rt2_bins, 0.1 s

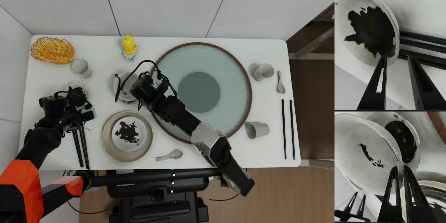R 346 80 92, 38 45 -81, -53 -62 -59, 6. L 289 343 66, 47 9 -88, -86 -15 -48, 25. Camera 150 7 853, 17 -5 -98, -1 -100 5

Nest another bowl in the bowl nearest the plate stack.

0 128 129 125 128 128 128 255 128 128 128 128 128 128 181
